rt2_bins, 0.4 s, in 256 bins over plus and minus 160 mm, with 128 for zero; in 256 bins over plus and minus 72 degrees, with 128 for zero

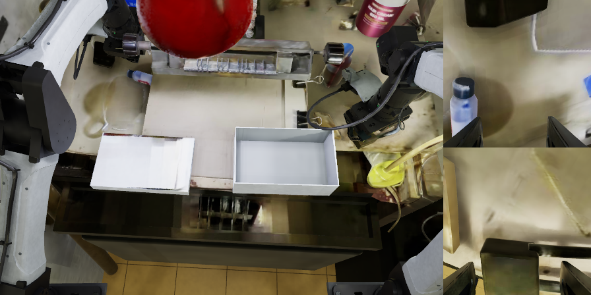R 347 -316 25, 3 0 -100, 44 -90 2, 64. L 530 184 58, 23 -4 -97, 96 -17 23, 49. Camera 3 1 705, 40 -1 -91, -1 -100 1

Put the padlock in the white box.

0 128 128 128 129 128 128 86 128 128 128 128 128 128 128
